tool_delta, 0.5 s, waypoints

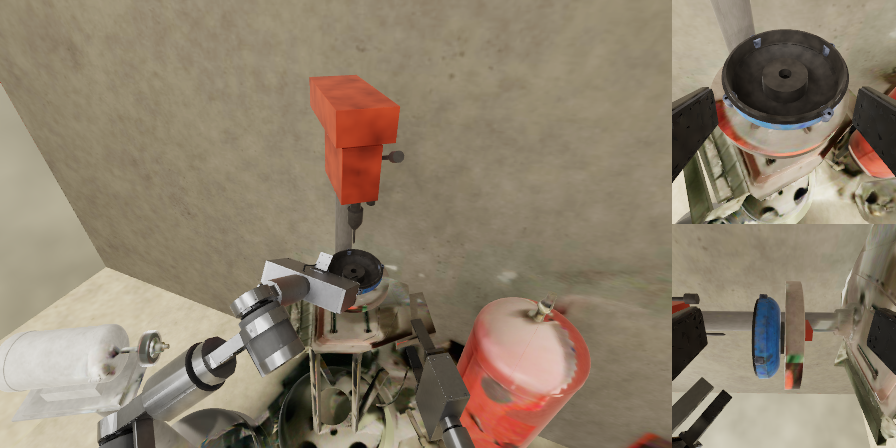R 180 635 432, -17 0 99, 1 100 0, 94. L 3 522 520, 37 57 73, 90 0 -44, 79. Base. Camera 1692, 0 59 81, 100 0 0

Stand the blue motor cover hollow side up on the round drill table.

done
